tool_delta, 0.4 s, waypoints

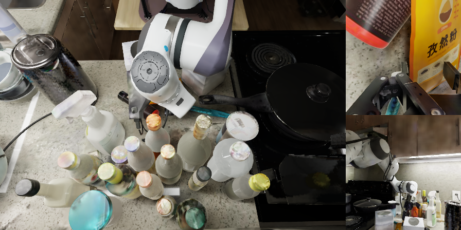R -7 563 352, 9 90 42, -7 -41 91, 55. Camera 592, 0 90 45, 100 0 0

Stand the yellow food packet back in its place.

R503500500499501501449
